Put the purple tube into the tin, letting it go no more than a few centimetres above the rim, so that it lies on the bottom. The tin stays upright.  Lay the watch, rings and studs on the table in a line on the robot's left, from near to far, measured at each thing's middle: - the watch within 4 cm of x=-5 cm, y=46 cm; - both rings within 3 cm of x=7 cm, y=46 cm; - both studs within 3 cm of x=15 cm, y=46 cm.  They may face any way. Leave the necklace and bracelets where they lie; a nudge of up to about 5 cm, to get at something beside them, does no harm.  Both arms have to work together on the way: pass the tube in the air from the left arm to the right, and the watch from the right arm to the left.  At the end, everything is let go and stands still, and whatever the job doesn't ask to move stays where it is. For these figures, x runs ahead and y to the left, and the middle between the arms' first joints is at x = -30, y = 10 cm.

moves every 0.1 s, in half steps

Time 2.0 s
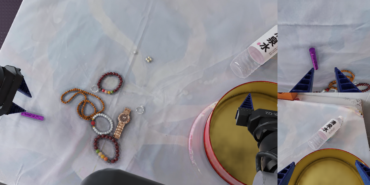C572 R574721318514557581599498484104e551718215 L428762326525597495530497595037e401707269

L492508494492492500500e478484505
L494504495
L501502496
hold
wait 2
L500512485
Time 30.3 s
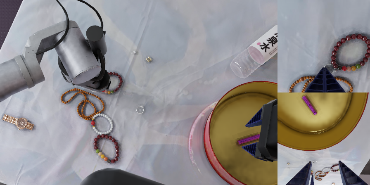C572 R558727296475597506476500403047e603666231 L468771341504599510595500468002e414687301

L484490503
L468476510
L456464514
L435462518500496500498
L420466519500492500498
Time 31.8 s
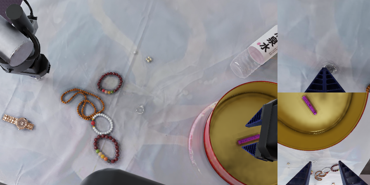C572 R558727296475597506476500403047e603666231 L429771349502599511599500486002e394681293

hold
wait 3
L499500498500500500514
L499498498500500500508
L502476499500500500505
L502456499
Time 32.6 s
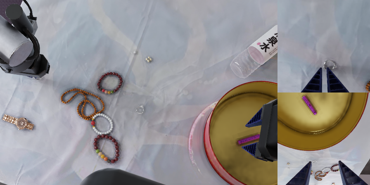C572 R558727296475597506476500403047e603666231 L429769349501599510599500485010e394680294

L541446489500502500500
L579448477
L611468467501506497507
L618490461502508499508
L622498455500508500509
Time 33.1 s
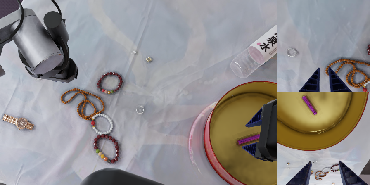C572 R558727296475597506476500403047e603666231 L452761341501599511599500483018e401682297

L623496457500506500506e573538519
L622496460500506500508e581536517
L623498457499506498505
L620498460500504500507
L617498459500504500505
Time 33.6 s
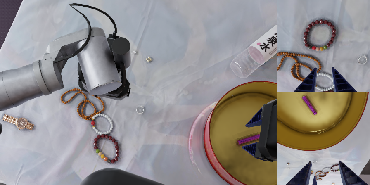C572 R558727296475597506476500403047e603666231 L483761330502599510598500479029e422689301

L610502463500504500507
L601510466500504500505
L560518479
L525524492
L504516501e508492504
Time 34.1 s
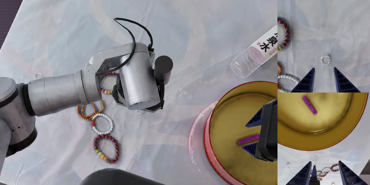C572 R558727296475597506476500403047e603666231 L501765324503599510597500477035e438692301

L501506497e502490508
L499498503
hold
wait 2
L500510500
L500520500
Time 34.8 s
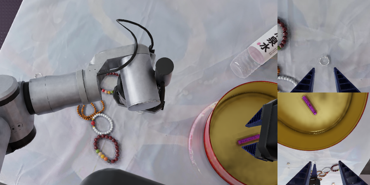C572 R558727296475597506476500403047e603666231 L501766325503599510597499477035e438691302

L500524500
L500520500
L498516501
L497514499
L499514498
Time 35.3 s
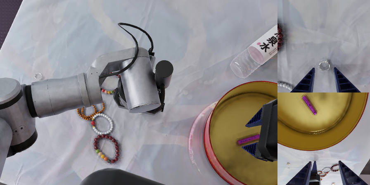C572 R558727296475597506476500403047e603666231 L501770325503599510597500477035e439692301

L500514500
L498512501
L497508499501500502465
L499504498500500500465
L501502497500500500479
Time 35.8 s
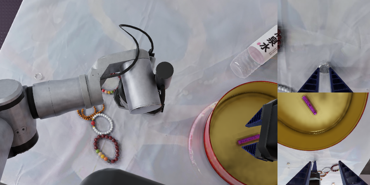C572 R558727296475597506476500403047e603666231 L501772325502599511597500477018e439693300

L501502497498500501482
L499502498498500501482
L499502498500500500482
L499502498
hold
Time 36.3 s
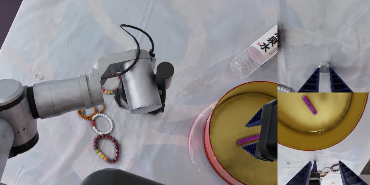C572 R558727296475597506476500403047e603666231 L501772325502599511597500477018e439692300

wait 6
L497484499
L497466499
L471444509499498498490
L443434518499494498490
L401458527500488500490
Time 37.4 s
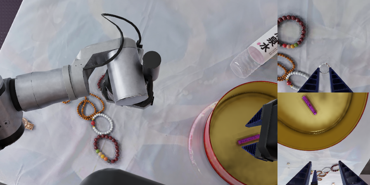C572 R558727296475597506476500403047e603666231 L492761327502599510598500480018e430689302

L385486528500488500490
L371500530500486500490
L375498529499488498490
L373498529500488500490
L375498529500486500490
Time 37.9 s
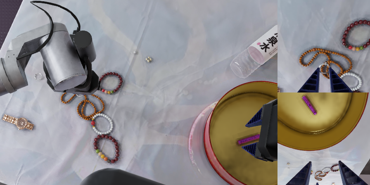C572 R558727296475597506476500403047e603666231 L459761335501599510600500492018e404684298

L373498529500486500490
L372498532500486500490
L388516529500488500490
L401532525502488499490
L443542512500492500490
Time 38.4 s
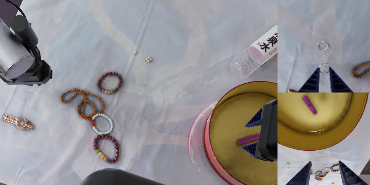C572 R558727296475597506476500403047e603666231 L431765341500599511600500502018e389678291

L477544505
L500534500
L497522499
L501508502
hold
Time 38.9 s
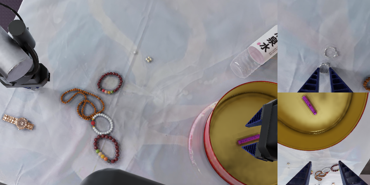C572 R558727296475597506476500403047e603666231 L429771341500599510600500503018e390680290

hold
hold
L501498502500500500515
L501498502500500500515
L503476501500500500512
L504454501
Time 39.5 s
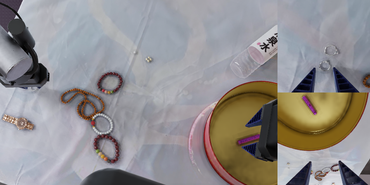C572 R558727296475597506476500403047e603666231 L429769341499600510600501503032e391680291

L547444515506506498500
L587448523508512498500
L620468529507516496500
L628488533508516498500
L634498531510516497500
